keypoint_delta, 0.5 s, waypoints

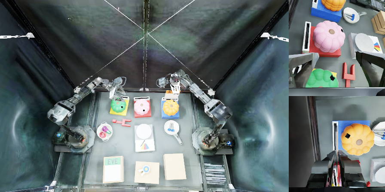R 226 1017 546, 0 100 1, -2 1 -100, 3. L -135 1032 498, 76 61 -23, -1 -35 -94, 65. Camera 1244, 1 90 44, 100 -1 0

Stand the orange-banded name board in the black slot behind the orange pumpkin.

R501504506500500495500499504 L500500500500500500500500500
